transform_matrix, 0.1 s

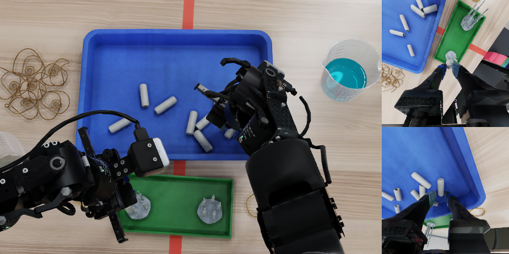R 349 -87 21, 6 10 -99, -50 -86 -12, 18. L 218 67 107, 13 -28 -95, -90 -43 0, 12. Camera 53 -39 900, 32 2 -95, 7 -100 0
right matrix: 0.863 -0.501 0.057 0.349 -0.505 -0.857 0.104 -0.087 -0.003 -0.119 -0.993 0.021; gripper: 0.018
left matrix: 0.413 -0.902 0.130 0.218 -0.859 -0.432 -0.275 0.067 0.304 0.002 -0.953 0.107; gripper: 0.012

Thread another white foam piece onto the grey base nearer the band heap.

right matrix: 0.863 -0.501 0.057 0.349 -0.504 -0.857 0.104 -0.088 -0.003 -0.119 -0.993 0.021; gripper: 0.019
left matrix: 0.406 -0.906 0.124 0.216 -0.861 -0.424 -0.280 0.066 0.306 0.006 -0.952 0.102; gripper: 0.007
